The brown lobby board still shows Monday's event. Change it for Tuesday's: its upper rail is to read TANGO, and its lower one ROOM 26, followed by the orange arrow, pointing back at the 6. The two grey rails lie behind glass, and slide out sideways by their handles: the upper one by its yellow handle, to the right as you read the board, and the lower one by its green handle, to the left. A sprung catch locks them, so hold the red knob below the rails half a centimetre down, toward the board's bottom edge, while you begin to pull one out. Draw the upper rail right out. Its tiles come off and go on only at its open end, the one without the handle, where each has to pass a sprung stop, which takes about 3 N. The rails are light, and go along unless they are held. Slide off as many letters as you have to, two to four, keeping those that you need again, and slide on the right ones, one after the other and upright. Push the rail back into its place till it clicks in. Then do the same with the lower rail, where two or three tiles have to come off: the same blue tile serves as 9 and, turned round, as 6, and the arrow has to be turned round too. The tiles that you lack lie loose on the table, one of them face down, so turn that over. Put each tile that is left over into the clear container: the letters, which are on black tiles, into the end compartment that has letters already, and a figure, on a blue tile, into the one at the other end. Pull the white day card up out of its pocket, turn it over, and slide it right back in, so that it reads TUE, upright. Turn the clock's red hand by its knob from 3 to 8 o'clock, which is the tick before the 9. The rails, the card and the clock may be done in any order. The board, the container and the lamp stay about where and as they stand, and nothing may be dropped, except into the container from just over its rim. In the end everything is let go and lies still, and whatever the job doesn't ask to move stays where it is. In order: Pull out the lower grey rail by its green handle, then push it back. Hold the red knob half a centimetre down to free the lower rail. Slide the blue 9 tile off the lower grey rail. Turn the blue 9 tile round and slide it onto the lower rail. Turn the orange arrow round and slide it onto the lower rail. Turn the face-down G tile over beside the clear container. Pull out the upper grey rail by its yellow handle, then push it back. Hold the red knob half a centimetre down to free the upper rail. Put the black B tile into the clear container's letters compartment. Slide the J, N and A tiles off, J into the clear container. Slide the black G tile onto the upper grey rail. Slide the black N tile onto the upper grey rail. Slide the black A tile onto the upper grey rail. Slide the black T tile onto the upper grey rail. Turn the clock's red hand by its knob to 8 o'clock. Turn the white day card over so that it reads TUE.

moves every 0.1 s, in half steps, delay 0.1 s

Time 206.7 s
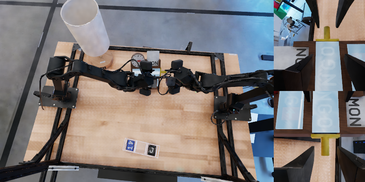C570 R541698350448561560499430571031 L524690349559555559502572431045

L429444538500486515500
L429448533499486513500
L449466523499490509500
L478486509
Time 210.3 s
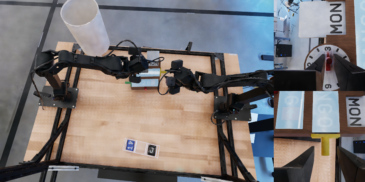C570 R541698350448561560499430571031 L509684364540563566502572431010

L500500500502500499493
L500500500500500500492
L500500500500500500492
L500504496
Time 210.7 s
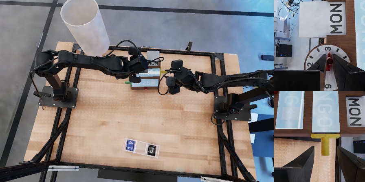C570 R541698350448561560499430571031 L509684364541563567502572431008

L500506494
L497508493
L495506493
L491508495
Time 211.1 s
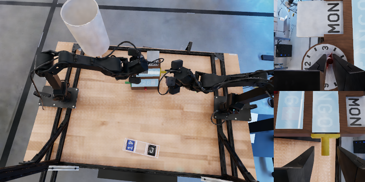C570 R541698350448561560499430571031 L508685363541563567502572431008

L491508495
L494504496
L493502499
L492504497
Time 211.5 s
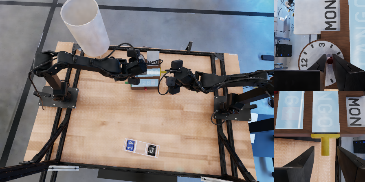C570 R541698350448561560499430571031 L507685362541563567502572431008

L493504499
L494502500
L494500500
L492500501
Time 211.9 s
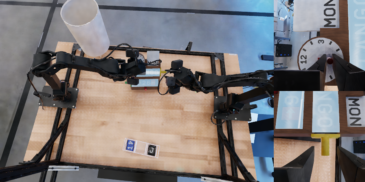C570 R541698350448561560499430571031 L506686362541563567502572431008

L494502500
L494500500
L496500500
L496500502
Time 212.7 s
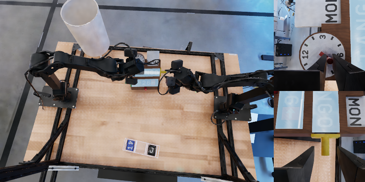C570 R541698350448561560499430571031 L504685362541563567502572431008

L495496504
hold
hold
hold
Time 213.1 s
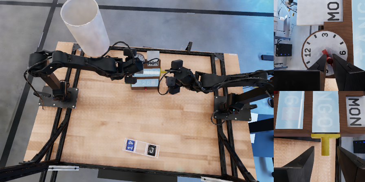C570 R541698350448561560499430571031 L503684363541563567502572431008

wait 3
L499502498500500500524
L500500500500500500524
L500500500500500500519
hold
hold
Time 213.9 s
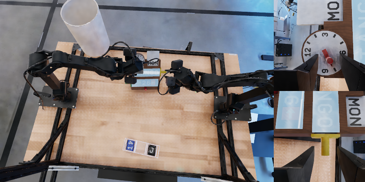C570 R541698350448561560499430571031 L503684363541563567502572431031

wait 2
L501492491501504497500
L501484482500506494500
L502480478500508494500
L500478478500508494500
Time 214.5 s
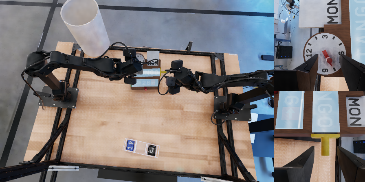C570 R541698350448561560499430571031 L503682361544561566502572431031

L500480478501508493500
L502480478501508491500
L502482480500506494500
L501490491
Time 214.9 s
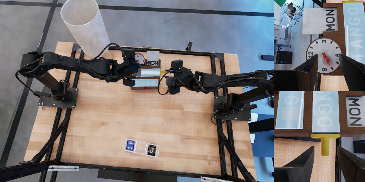C570 R541698350448561560499430571031 L503678356551559563502572431031

L501498497
hold
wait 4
R503496501497502508500
R507492506485506526500
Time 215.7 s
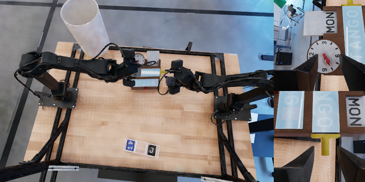C570 R541698350448561560500430571031 L503677356551559563502572431031

R513484510472510546500
R519474509463512563500
R525462507461510572500
R531456502461508572500
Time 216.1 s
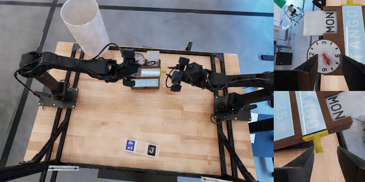C570 R544693352431549553531455583031 L503677356551559563502572431031

R533458495464504565500
R527466493473500550500
R517476495485498532500
R507490497495498513500
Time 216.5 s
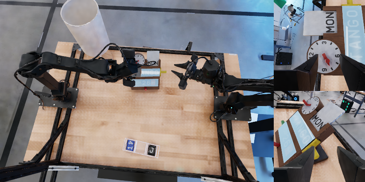C570 R549686352418532547544484588031 L503677356551559563502572431031

R501496497
hold
hold
hold
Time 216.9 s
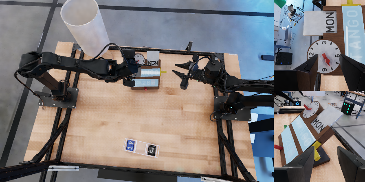C570 R549685351416530546544487589031 L503677356551559563502572431031

R496498502497498503500
R487492505491498510500
R475486513482494518500
R462480518472490527500
R456478525465486530500
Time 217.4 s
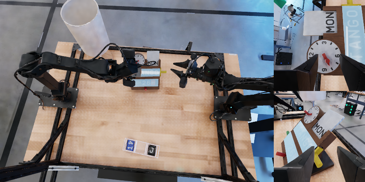C570 R546683353413526542543499590031 L503677356551559563502572431031

R453480528460484534500
R455484532457480533500
R462490533457476531500
R471498536456474529500
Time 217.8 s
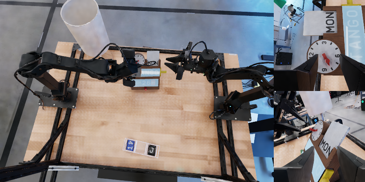C570 R537679359404515525529533590031 L503677356551559563502572431031

R481508534458474524500
R491514530462474518500
R499522524466476512500
R504522520472480510500
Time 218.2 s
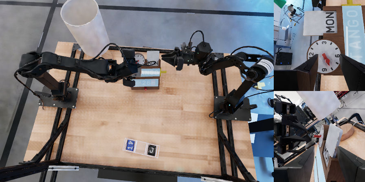C570 R534681365400504506507561579031 L503677356551559563502572431031

R506520515479484507500
R503512507488490503500
R501506502
hold
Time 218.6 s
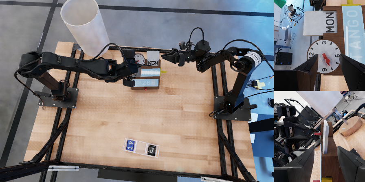C570 R535684367400500497498571570031 L503677356551559563502572431031

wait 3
R487500501
R462498498
R455498495
R473498498
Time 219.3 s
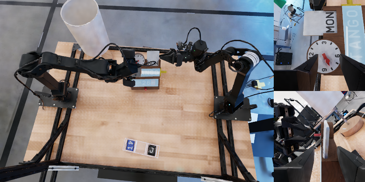C570 R529684367400500496497571570031 L503677356551559563502572431031

R494500502
hold
hold
hold
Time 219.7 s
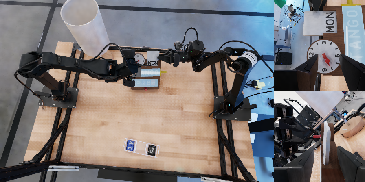C570 R528684367400500497498571570031 L503677356551559563502572431031

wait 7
R499500498500500500469
R499500498500500500469
R501500502500500500481
hold
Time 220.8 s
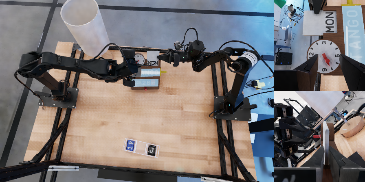C570 R528684367400500497498571570005 L503677356551559563502572431031

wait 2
R501490508
R500482515
R500476522
R499480520
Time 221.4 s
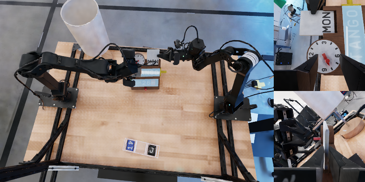C570 R528681370400500497498571570005 L503677356551559563502572431031

R499482520
R499480518
R500478522
R501480519
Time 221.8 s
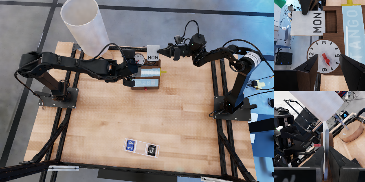C570 R528678373400500496498571570005 L503677356551559563502572431031

R500488511546502501496
R501496502591502501496
R500500500614502503496
R500500500612502504496
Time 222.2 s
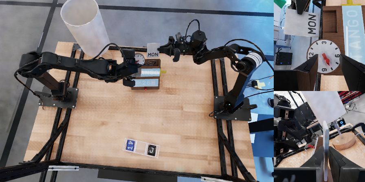C570 R528677375400501497497529596005 L503677356551559563502572431031

R500500500611502502496
R501500502612504504496
R500500500611502502496
R500500500611502502496
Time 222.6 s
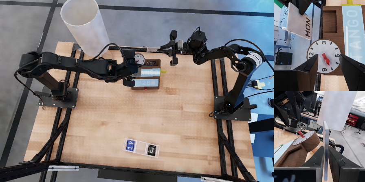C570 R528677375400501498497462593005 L503677356551559563502572431031

R500500500613502501496
R500500500614502503496
R500500500612502504496
R501500502612502504496
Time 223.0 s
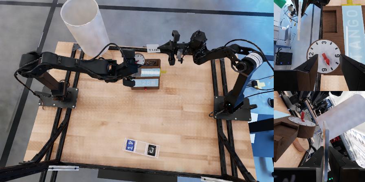C570 R528678375400501499499408538005 L503677356551559563502572431031

R500500500611502502496
R500500500611502502496
R500500500612504504496
R500500500612502504496
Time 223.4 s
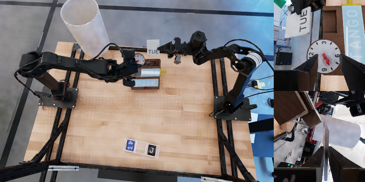C570 R528678376400500499500407462005 L503677356551559563502572431031

R500502500567502500496
R500500500522500500496
hold
hold
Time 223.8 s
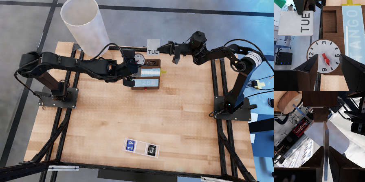C570 R528678376400500499501429430005 L503677356551559563502572431031

hold
hold
R500506494
R500512489
R501516487
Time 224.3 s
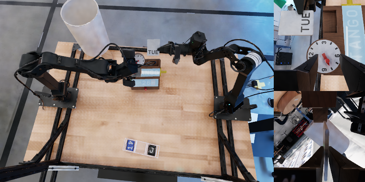C570 R528678376400499499501429430005 L503677356551559563502572431031

R501514487
R502514488
R500508494
R500508496
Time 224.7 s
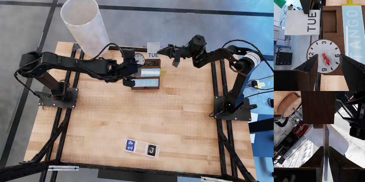C570 R528681373400499499501429430005 L503677356551559563502572431031

R500508494
R501512491
R501510491
R500508494
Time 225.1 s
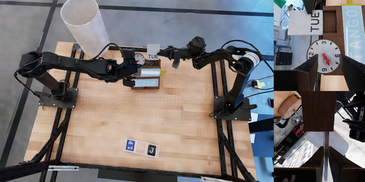C570 R528682372400499499501429430005 L503677356551559563502572431031

R500508494
R501508493
R501510491
R500510494
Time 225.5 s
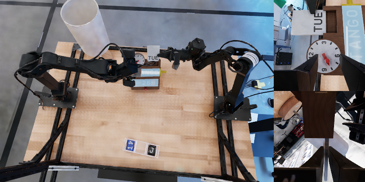C570 R528683370400499499501429430005 L503677356551559563502572431031

R500508494
R501508491
R501508493
R500508494
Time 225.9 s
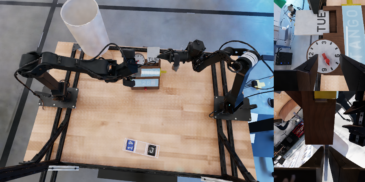C570 R528685369400499499501429430005 L503677356551559563502572431031

R500506496
hold
hold
hold
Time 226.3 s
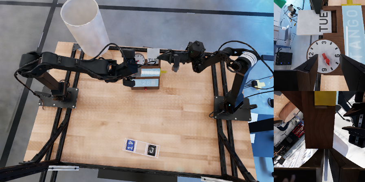C570 R528685368400499499501429430005 L503677356551559563502572431031

hold
R500500500498500501514
R500500500498500501507
hold
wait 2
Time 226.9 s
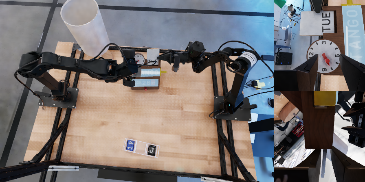C570 R528685368400499499502429430012 L503677356551559563502572431031

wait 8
R499490507
R500482515
R501486513
R500496504500500500495
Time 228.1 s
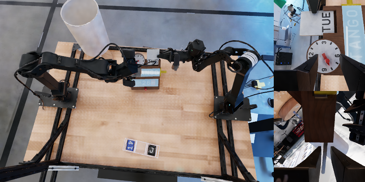C570 R528684370400499499501429430012 L503677356551559563502572431031

R500502500500500500495
R500500500500500500494
R501500502500500500495
R501500502500500500495
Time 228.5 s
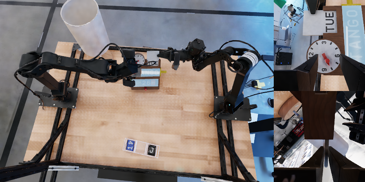C570 R528683371400499499501429430005 L503677356551559563502572431031

hold
R500504496500500500504
R500506494
R499510492
R499510492
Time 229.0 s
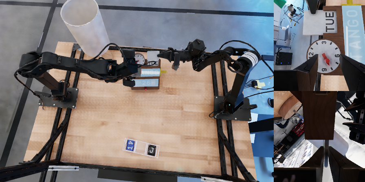C570 R528683370400498500501429429005 L503677356551559563502572431031

R501510491
R500514489
R498512490
R499510492
